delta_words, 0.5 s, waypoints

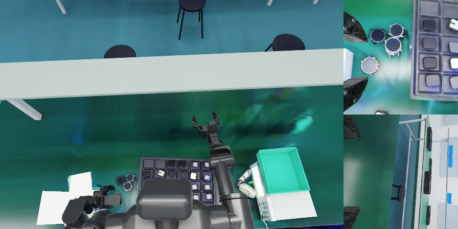R 184 1229 571, -18 28 94, 98 -4 20, 105. L -332 1277 96, 18 97 18, 4 17 -98, 60. Camera 1410, 0 91 42, 100 1 0

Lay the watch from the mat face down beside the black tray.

L right 27 down 85 near 142 tipnear 8 cw 21 tipleft 12 close 1
